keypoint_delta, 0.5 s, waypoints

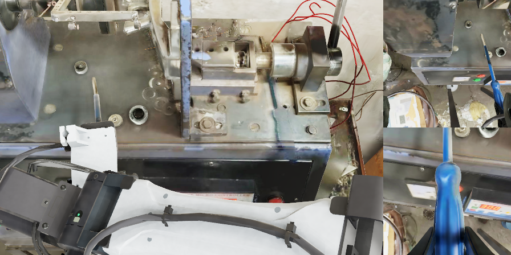R -111 610 199, -12 84 53, 98 3 17, 25. L -261 389 272, -1 89 46, 100 0 2, 98. Camera 1019, 2 90 43, 100 -2 0

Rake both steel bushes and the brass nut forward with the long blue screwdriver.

R465514544526497510478495502
